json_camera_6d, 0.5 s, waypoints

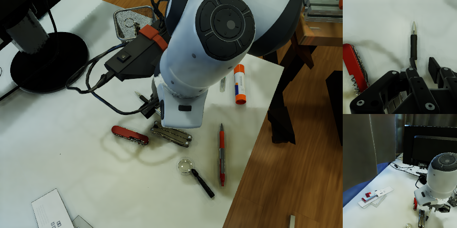R -34 -30 595, -27 18 94, 67 -67 32, 26. Camera 544, 0 -46 -89
{"arm": {"position": [-0.034, -0.030, 0.595], "rotation": [-0.688, -0.723, -0.062, 0.671, -0.667, 0.323], "gripper": 0.026}}

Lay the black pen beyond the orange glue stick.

{"arm": {"position": [-0.040, -0.022, 0.602], "rotation": [-0.668, -0.740, -0.075, 0.682, -0.649, 0.336], "gripper": 0.026}}
